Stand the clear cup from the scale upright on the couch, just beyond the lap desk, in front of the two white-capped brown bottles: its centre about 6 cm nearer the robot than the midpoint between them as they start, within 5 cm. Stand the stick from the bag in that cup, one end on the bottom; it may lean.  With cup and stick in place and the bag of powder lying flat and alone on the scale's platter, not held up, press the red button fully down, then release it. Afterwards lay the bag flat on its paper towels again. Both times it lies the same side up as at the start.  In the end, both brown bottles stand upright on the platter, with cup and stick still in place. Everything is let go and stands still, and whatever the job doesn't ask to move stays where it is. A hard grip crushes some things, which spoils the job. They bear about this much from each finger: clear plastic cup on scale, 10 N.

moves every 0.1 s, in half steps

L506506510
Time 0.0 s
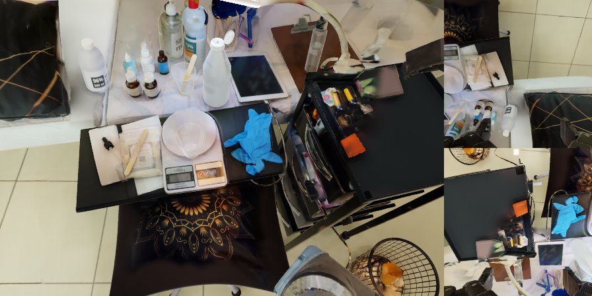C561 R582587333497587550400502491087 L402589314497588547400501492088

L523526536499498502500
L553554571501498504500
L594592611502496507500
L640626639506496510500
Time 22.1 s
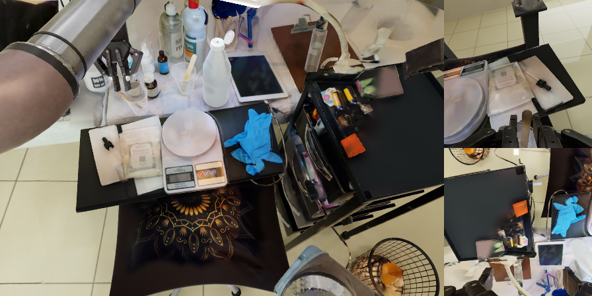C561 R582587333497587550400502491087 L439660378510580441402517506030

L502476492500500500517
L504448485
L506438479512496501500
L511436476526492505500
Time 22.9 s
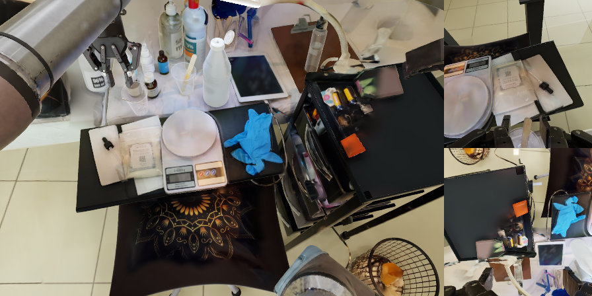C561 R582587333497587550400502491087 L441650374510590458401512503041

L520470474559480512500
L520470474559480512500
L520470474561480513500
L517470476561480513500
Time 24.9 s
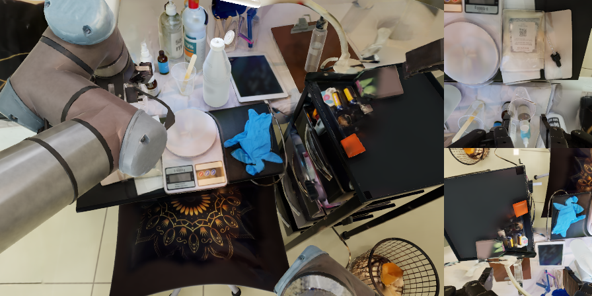C561 R582587333497587550400502491087 L449638364491591541402500480041

L501516504
L504560514
L507616521
L504672524
L499706518
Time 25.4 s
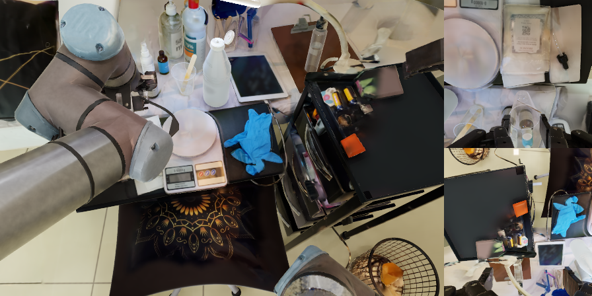C561 R582587333497587550400502491087 L450650366491591542402500480041

L493708510
L489676501
L490622497
L491574495
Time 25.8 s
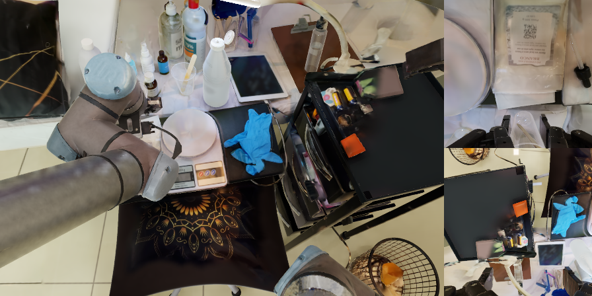C561 R582587333497587550400502491087 L449671367491591542402500480041

L495540496
L496522499
L498512499
L498508499
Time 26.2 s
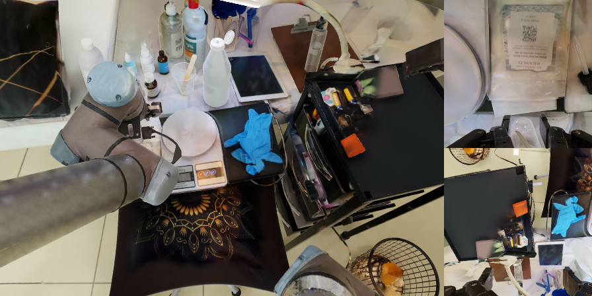C561 R582587333497587550400502491087 L448674367491591541402500480041

L498504499
hold
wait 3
L500508506
L502518515
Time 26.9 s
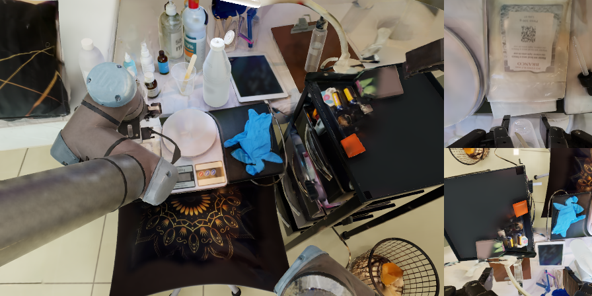C561 R582587333497587550400502491087 L448675367491591541402500480041

L501526517
L503530519
L504532516
L504532509
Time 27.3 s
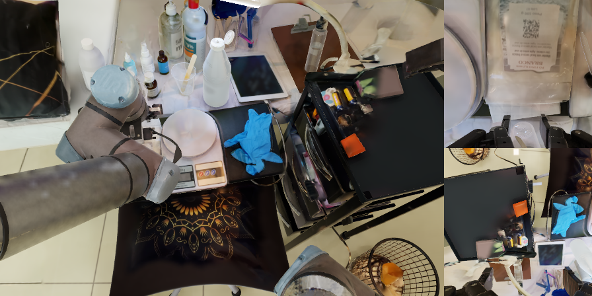C561 R582587333497587550400502491087 L448679368491591541402499480041

L503530503
L503528497
L503524482
L504518470
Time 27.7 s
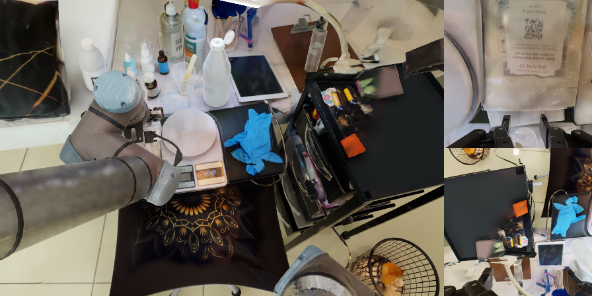C561 R582587333497587550400502491087 L448682368491591541402500480041

L504512462
L506506456
L507502454
L507500454
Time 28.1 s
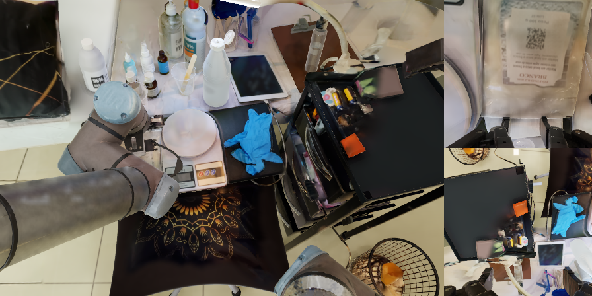C561 R582587333497587550400502491087 L449683363491591541402500480041

L505500452
L505500452
L505500452
L505500452
